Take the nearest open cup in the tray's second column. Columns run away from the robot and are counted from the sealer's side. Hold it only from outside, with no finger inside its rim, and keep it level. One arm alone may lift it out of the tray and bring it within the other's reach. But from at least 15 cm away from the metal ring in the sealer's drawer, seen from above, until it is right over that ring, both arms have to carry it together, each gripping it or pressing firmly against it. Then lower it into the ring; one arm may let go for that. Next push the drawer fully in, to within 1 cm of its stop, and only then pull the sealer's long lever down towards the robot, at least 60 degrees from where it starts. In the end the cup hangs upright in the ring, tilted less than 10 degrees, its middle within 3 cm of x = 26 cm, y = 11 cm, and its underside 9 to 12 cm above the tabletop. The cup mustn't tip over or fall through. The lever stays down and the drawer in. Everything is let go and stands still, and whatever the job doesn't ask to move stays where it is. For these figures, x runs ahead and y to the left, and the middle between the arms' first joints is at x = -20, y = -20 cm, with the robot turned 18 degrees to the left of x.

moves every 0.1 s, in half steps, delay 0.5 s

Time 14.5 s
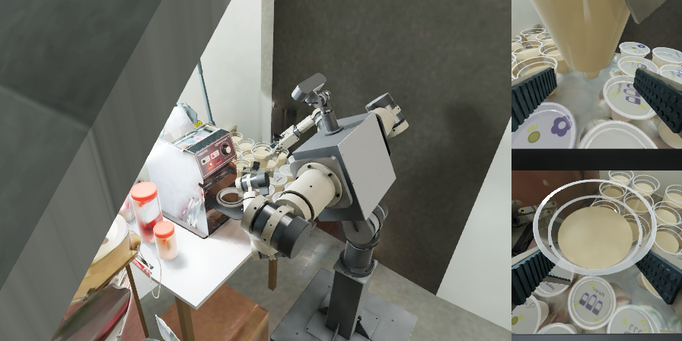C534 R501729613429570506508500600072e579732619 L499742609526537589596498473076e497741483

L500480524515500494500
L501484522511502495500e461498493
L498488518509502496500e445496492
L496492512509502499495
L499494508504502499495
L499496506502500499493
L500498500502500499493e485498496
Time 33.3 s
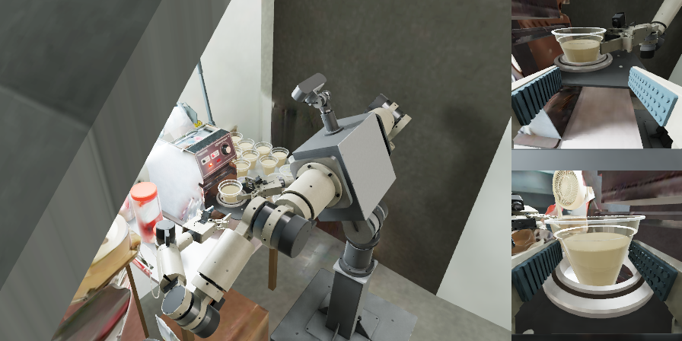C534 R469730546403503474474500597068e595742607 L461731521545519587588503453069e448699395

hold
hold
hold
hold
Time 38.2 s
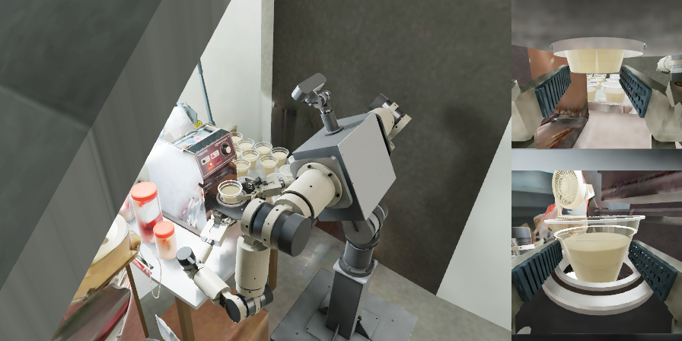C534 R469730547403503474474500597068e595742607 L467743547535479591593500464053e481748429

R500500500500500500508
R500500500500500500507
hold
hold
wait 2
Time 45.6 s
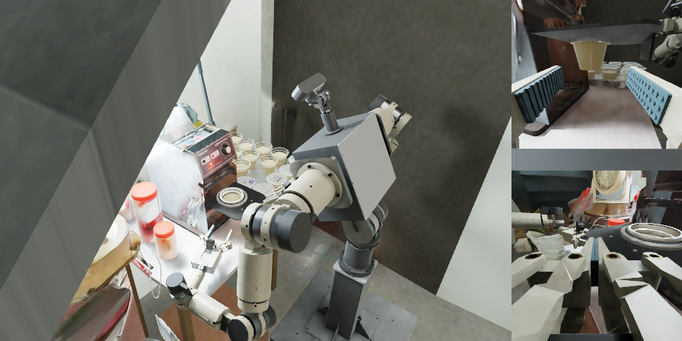C534 R501731532412517455454500589000e605747615 L461749518531490594595500469066e485742406

R493506505 L502474506497504502500
R495506506 L503474505497504502500
R495506506 L503476505498504504500
R487504509 L503478508
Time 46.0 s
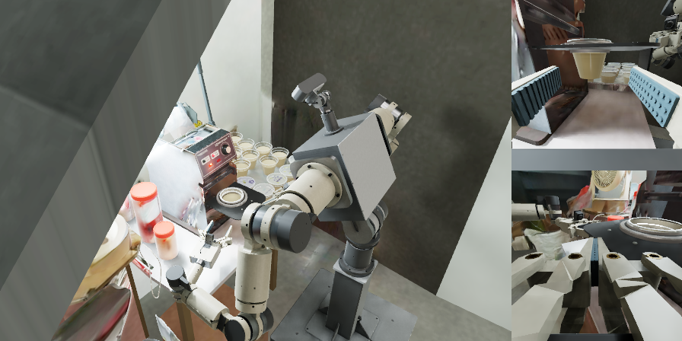C534 R500735533412518456455500589000e606747615 L461744518533492594594501467070e483740404

R480502514 L505476511500504503500
R479500515 L507476510499504506500
R479500515500500497500 L507476510499504506500
R479500515 L507478510500504503500
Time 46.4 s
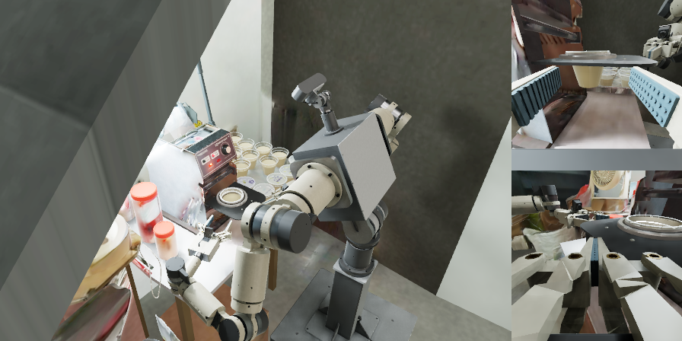C534 R499736534412518456455500589000e606747616 L461738520536495593593502464070e479737403

R480500514 L505478511500504503500
R490500510 L505486507e480486497
R488500511502500499500 L506486508501502504500e482488495
R480500514502500496500e492498496 L508482511502504506500
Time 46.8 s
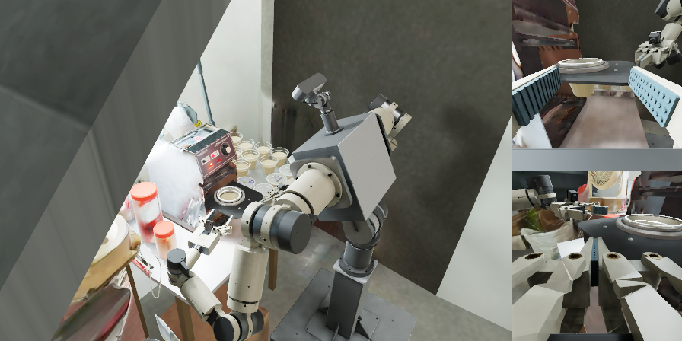C534 R495736536412518456455500589000e604746618 L463733522539497592592504461070e476735403

R479500515e495498493 L509478513501504504500
R480500514 L509478513501504504500
R479500515500500497500 L509478513501504504500
R479500515 L509478516501504504500
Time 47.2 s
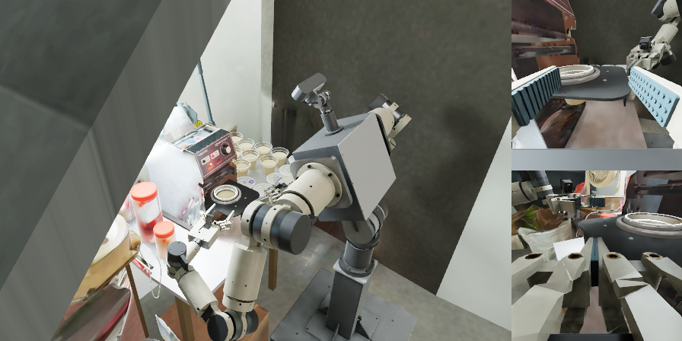C534 R492736538412519456455500589000e601745620 L464729523541498591591505459070e472734403

R480498514502500499500e495498493 L509480513502504503500
R482500515503502498500e497500490 L509480513502504503500
R480500514 L510482515502504506500e476486505
R480500514500500497500 L510480515503502505500e478486503
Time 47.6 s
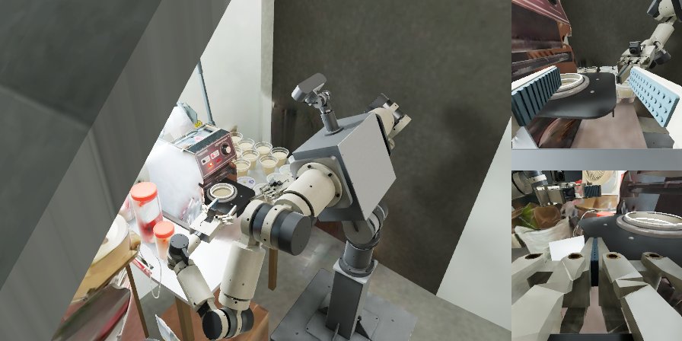C534 R487737542413521456455500589000e599744620 L466724527544499590589510456070e468732404

R482500515 L510480515503504505500
R479498515502500499500e494498492 L512480516502504506500
R479500515e495500486 L510480515502502503500
R480500514500500497500 L510480515502504503500
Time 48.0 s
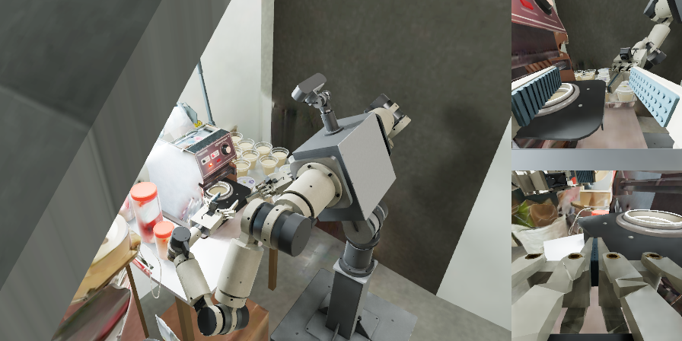C534 R483737545413523457455500589000e596742621 L468720530547499588588513454070e464731406

R490500510 L507488510
R489498508e501502487 L507488510502502503500
R484500512e500502486 L509484513503502505500e480486507
R482500513500500497500 L510480515503504505500e476482507
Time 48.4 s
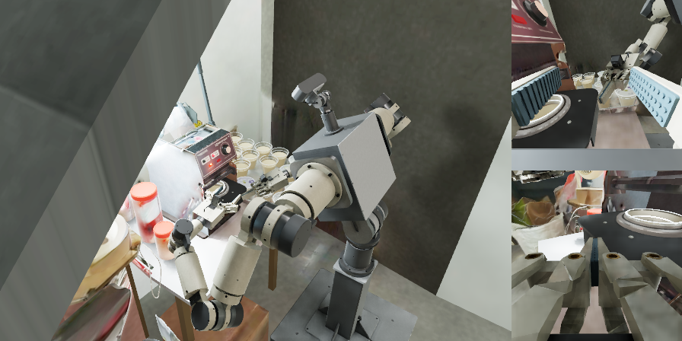C534 R479737548413525457455499589000e593741621 L470716533548499587586517452070e460729408

R480500514 L512482516503504505500
R479500515 L512480516503502505500
R480500514 L512480514503504505500
R487500509e495498496 L509488509
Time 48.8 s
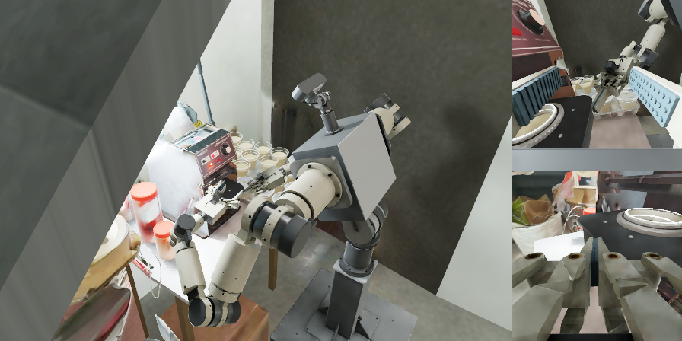C534 R475737551414526457455499589000e592740621 L472712536550499586585520451070e457728411

R512474496e499502491 L522462531509506509500
R533448484 L539434556513510515500e449470563
R538442485 L545424561514510517500e446462573
R540442487498500504500 L545428556514512517500
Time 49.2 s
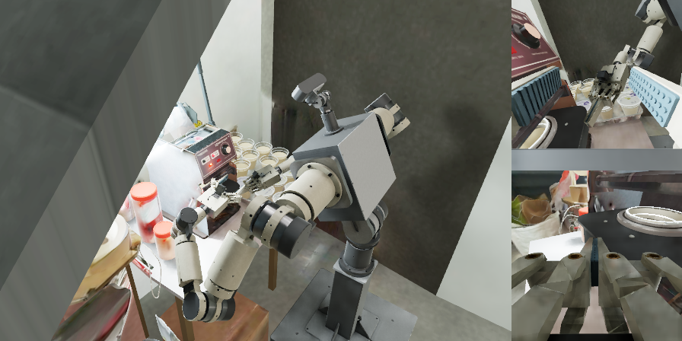C534 R471737553414527457455500589000e589738622 L475708539553498585583524449070e453725414

R541440488e506506484 L548424557517512517500
R540444491497500502500 L547420560519510516500
R521468495 L526456533511506509500
R504494499 L506490505
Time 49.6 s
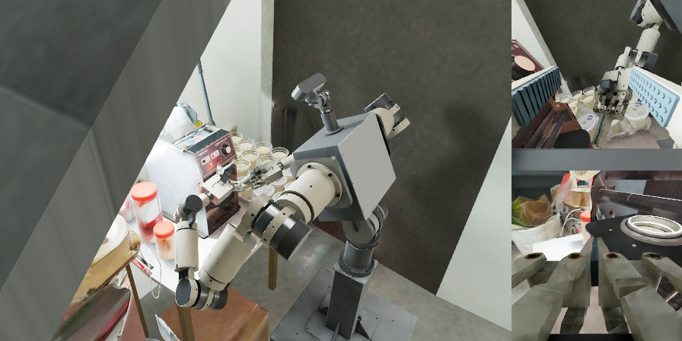C534 R474730553414528457455500589000e588738622 L481698548557497582577534447070e447722424

hold
hold
L498500501e500500503
L497500507497500500500e503502508
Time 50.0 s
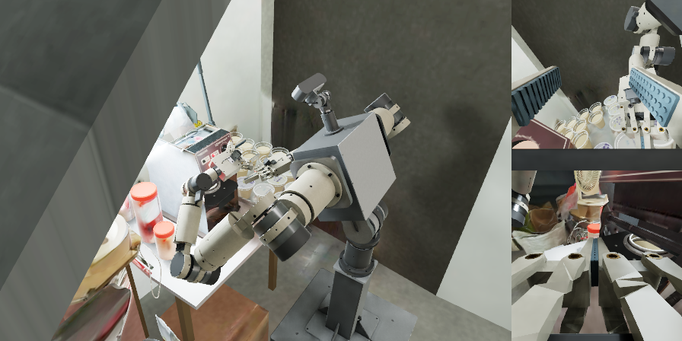C534 R482718550413525457455500589000e588738619 L490683560564495577569549446070e440717441

L496500515496498498500e504506517
L493498522496494498500e508510521
L491496529493492497500e511514529
L489494532491492494500e514514537
L483492539493490493500e517516542
L478486545493486490500e521516547
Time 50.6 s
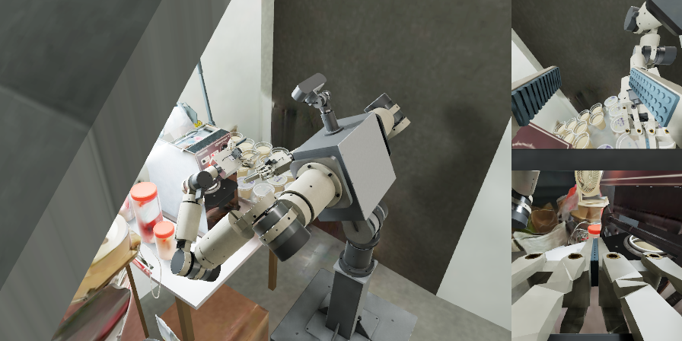C534 R483718550413525457455500589000e588738619 L490682561564495577568549446070e441717444

L472482547491484487500e523514550
L466478549490482485500e525512553
L461472549492480481500e529512555
L457466547494478477500e532510556
